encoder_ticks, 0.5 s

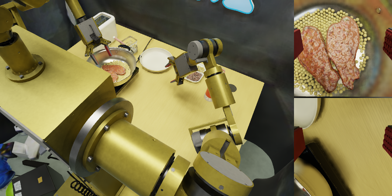R joints -52 91 -135 88 40 -85 -95, 543 -67 131, 16 52 -84, -48 -70 -52, 77. L joints -135 -50 141 -111 -83 83 43, 400 242 184, -10 -53 -85, -98 18 1, 79. Camera -91 -343 863, 49 32 -81, 55 -84 0
1461,3087,515,3053,2498,1085,972,77,510,1475,3655,781,1104,2993,2533,79

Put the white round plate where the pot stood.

1459,3086,515,3051,2501,1087,966,78,480,1492,3664,782,1075,2992,2532,81
